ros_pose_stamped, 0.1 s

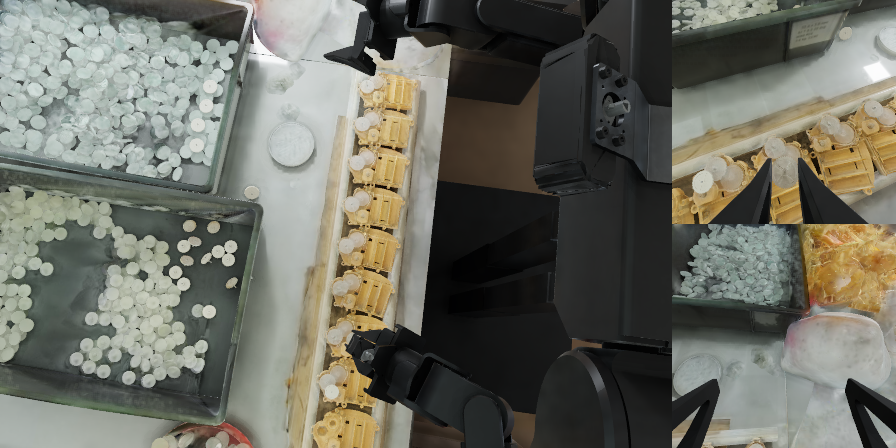R 399 -302 187, 83 -11 -55, -4 -99 14, 99. L 308 164 109, 68 -27 -68, -34 -94 3, 19. Base. Camera 341 145 931, 3 -18 -98, -99 -14 0
right_pose: {position: {x: 0.3993, y: -0.3015, z: 0.1872}, orientation: {x: 0.881, y: 0.014, z: 0.468, w: 0.071}}
right_gripper: {position: 0.0993}
left_pose: {position: {x: 0.3082, y: 0.1642, z: 0.1092}, orientation: {x: 0.904, y: -0.154, z: 0.391, w: 0.082}}
left_gripper: {position: 0.0193}
base: {forward: 0.0000, left: 0.0000, turn_left: 0.000}

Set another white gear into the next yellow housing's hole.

left_pose: {position: {x: 0.3065, y: 0.1680, z: 0.1046}, orientation: {x: 0.904, y: -0.154, z: 0.391, w: 0.079}}
left_gripper: {position: 0.0149}
